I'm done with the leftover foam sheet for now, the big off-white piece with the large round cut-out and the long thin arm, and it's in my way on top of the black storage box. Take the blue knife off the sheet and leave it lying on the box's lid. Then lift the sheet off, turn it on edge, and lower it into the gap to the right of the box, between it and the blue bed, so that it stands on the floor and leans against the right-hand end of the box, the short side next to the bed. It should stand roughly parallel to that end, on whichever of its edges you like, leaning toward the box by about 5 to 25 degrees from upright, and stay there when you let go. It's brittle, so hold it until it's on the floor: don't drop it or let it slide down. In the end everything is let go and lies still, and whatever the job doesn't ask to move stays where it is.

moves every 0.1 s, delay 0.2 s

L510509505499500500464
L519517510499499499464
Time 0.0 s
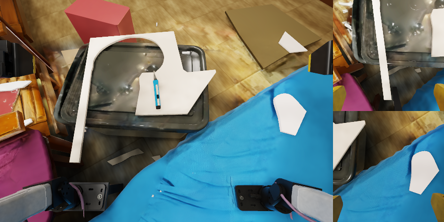C565 R590565307499589546600501500095 L414564305501588547600499500094

L533529517498498499481
L539532523500496499500
L541534528501493499500
L541535532502491499500
L540537535502490499500
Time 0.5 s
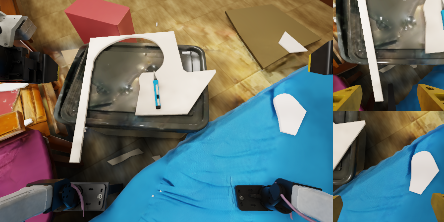C565 R590565307499589546600501500095 L427575308504591541600498496059

L541538536502490498500
L542537536503490498500
L543537535503491498500
L544537535503491498500
L545538534502491498500
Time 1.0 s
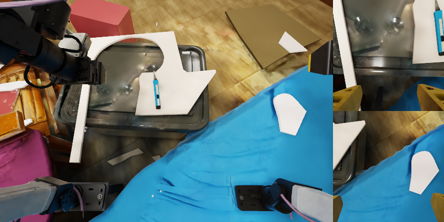C565 R590565307499589546600501500095 L447594319502593537600497500059

L545538534502492498500
L546537534502492497500
L547533536503492497500
L549530537504493496500
L549531536503493497500
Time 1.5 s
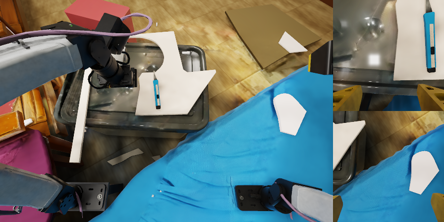C565 R590565307499589546600501500095 L464612328501595532600497504059

L548532534502494497500
L541529530502494497500
L535525526502494498500
L520512517502495499500
L511503512502496499500
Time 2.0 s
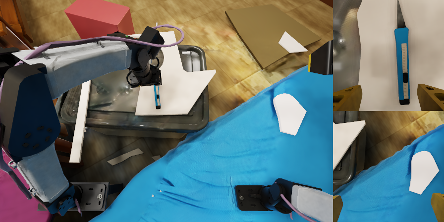C565 R590565307499589546600501500095 L482628339503595531599495508059

L502497507502497500500
L501496506502498500500
L500497505
L500497505
L500498505
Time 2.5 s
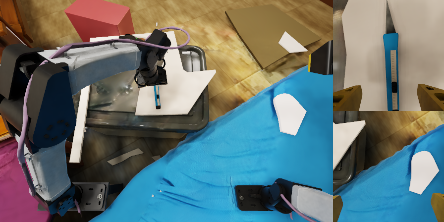C565 R590565307499589546600501500095 L486630341503595531599493510059

L500499504
hold
L499503499
L499503499
L500502499
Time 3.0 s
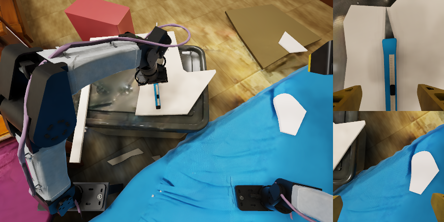C565 R590565307499589546600501500095 L487629343503594534599493511059

hold
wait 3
L501509500499499501500
L502519502497499502500
L503528503496499503500
L503530504495499503500
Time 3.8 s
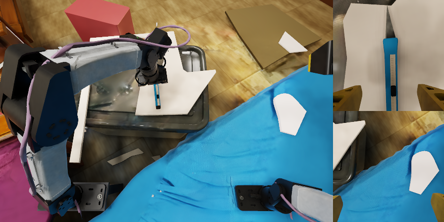C565 R590565307499589546600501500095 L486631343502594533599494512059

L502522502497500502500
L502516502498500502500
L501512501498500501500
L502512502
L501510500
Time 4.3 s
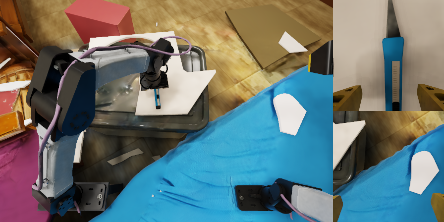C565 R590565307499589546600501500095 L487641344498596527599498513059

L501509499499500501500
L501507500
L501509501499500501500
L502509501
L502510501499500501500
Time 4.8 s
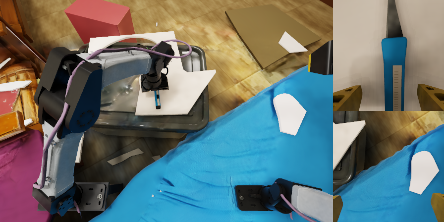C565 R590565307499589546600501500095 L487646344497597525599500513059

L501506500
L501503500
hold
hold
hold
